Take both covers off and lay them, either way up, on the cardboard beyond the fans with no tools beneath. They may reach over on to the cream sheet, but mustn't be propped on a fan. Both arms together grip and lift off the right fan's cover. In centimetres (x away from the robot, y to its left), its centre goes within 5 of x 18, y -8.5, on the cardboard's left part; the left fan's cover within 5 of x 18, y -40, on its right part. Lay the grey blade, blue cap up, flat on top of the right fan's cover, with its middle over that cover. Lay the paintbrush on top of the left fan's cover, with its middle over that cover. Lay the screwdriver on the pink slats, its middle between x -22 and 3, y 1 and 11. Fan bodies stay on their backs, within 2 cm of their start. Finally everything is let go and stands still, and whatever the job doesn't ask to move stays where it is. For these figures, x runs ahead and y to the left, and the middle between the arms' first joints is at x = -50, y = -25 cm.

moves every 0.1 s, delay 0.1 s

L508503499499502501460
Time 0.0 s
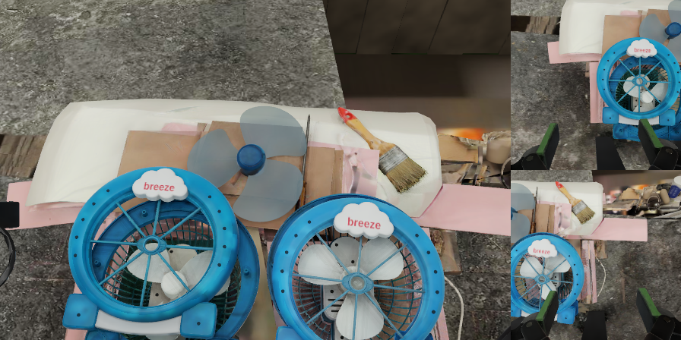C560 R586643320499588548600502500091e572599170 L419646319503589545600496501091e434598171

L516507498499504501460
L537515496498510503460
L555522494497514504460
L573528491496519504460
L583531490496521504468
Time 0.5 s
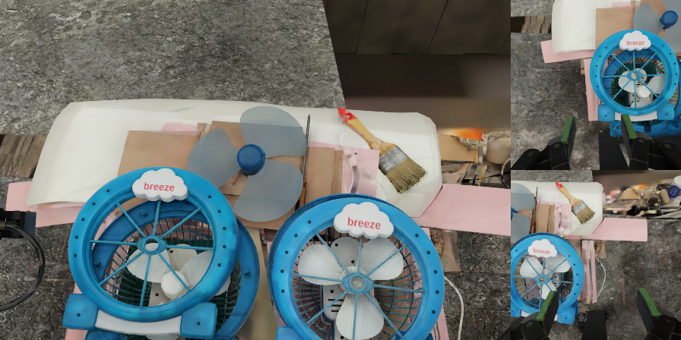C560 R586643320499588548600502500091e572599170 L428651318503591542600500493052e432598171

L587533490496521504478
L588534491496521504488
R498508502498498501481 L588535491495521504500
R496516503496496502481 L587536492495521504500
R491535507490492504485 L588536492494521505500
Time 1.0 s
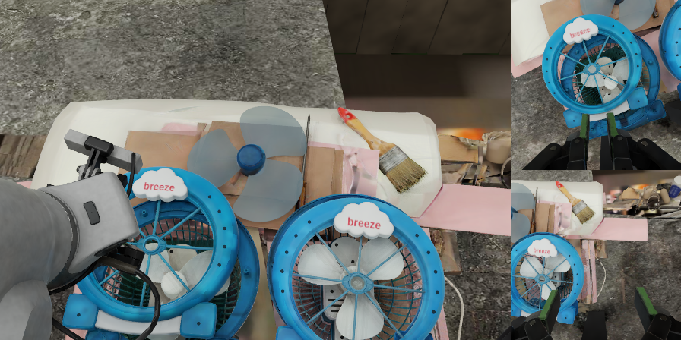C560 R585644320498588547600502500082e572598172 L458662315507593535593506465024e423593177

R487551511486488506495 L589536492493520505500
R483567516481484508500 L590535493493520505500
R481576520478481510500 L592534494493520505500
R481579523477480510500 L594535494492521504500
R483578525477481510500 L595535494492521504500
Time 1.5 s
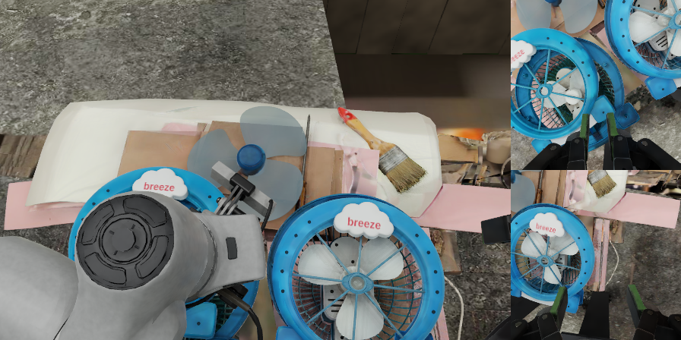C560 R579664321486595528598510515072e579588184 L487675312508596528580511440024e424581196

R487569525483486507500 L591538495491520504500
R490562525488491504500 L587541497492520505500
R492555522494495502500 L574543502494516504500
R492550518498497501500 L563544505496511503500
R495539514 L551546508497505501500
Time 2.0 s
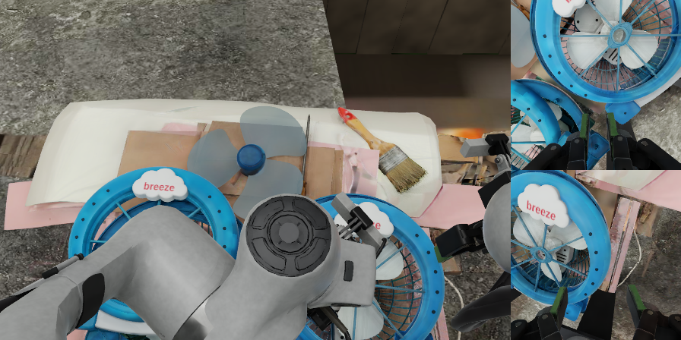C560 R572690325477597507594521526072e584575212 L515689309508598518562510422024e437573222

R496530510 L543546510
R499518507 L533538510
R500509505 L527530509
R501502505 L519517508
R501500504 L513506506
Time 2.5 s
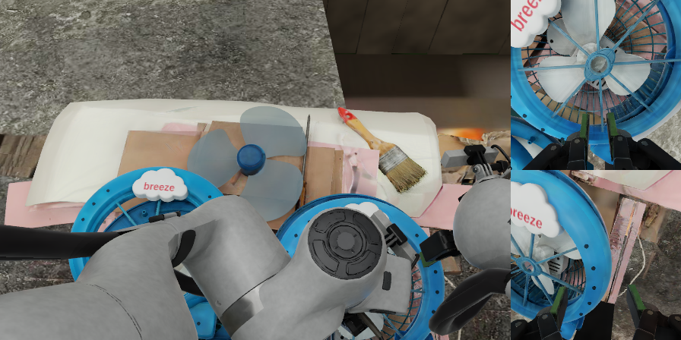C560 R571699327477597505594521527072e582573223 L527705311507599515559508420024e447574242

R500499504 L509500505
R500499504 L506496504
R500499503 L505496504
L504496503
L503497503
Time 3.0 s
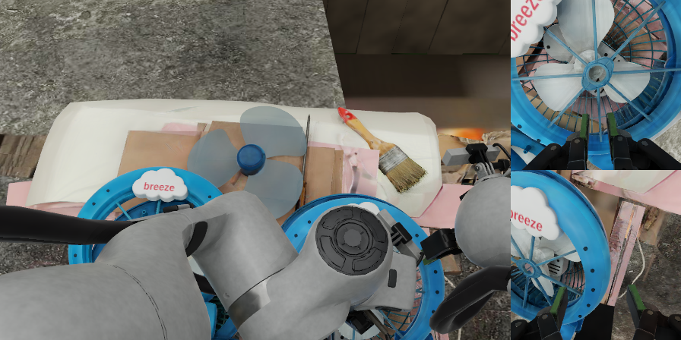C560 R571699328476597506594521527072e582573223 L529706312508599515560507420024e448575245

L502499501
hold
hold
hold
R498508501 L501507502
